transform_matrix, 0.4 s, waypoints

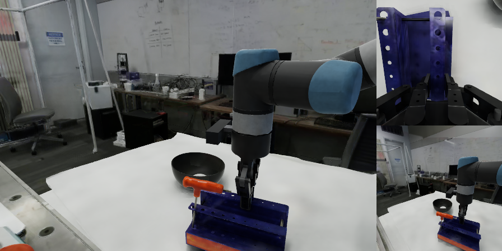R 555 160 101, -1 0 -100, 38 -93 0, 21. Camera 321 538 405, 71 -64 -31, -67 -74 -2
matrix: 0.926 0.377 -0.006 0.555 0.377 -0.926 -0.001 0.160 -0.006 -0.001 -1.000 0.101; gripper: 0.021

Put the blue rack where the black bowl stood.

matrix: 0.926 0.377 0.004 0.556 0.377 -0.926 -0.001 -0.004 0.003 0.003 -1.000 0.115; gripper: 0.000
